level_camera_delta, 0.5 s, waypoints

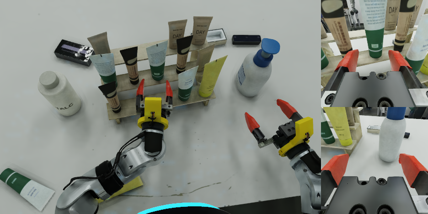R 253 550 243, -38 18 91, 92 1 39, 87. L -13 523 300, 3 4 100, 100 2 -3, 52. Camera 639, 0 91 41, 100 0 0

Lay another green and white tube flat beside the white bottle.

R500500500 L503494499503502499499
